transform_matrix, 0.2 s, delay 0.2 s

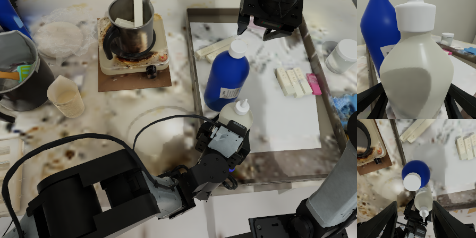R 369 -234 299, 20 4 -98, -30 -95 -10, 51. L 255 -209 101, 78 -62 -12, -62 -78 -1, 75. Camera 6 -3 702, 42 -12 -90, -15 -99 6
right matrix: 0.932 -0.303 0.199 0.369 -0.317 -0.948 0.042 -0.234 0.176 -0.102 -0.979 0.299; gripper: 0.051
left matrix: 0.084 -0.625 0.776 0.255 -0.080 -0.781 -0.620 -0.209 0.993 -0.010 -0.115 0.101; gripper: 0.075

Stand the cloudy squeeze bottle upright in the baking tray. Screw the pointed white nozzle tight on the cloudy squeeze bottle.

right matrix: 0.932 -0.303 0.200 0.369 -0.317 -0.948 0.042 -0.234 0.177 -0.102 -0.979 0.299; gripper: 0.052
left matrix: 0.094 -0.631 0.770 0.255 -0.051 -0.775 -0.629 -0.212 0.994 0.020 -0.106 0.100; gripper: 0.065
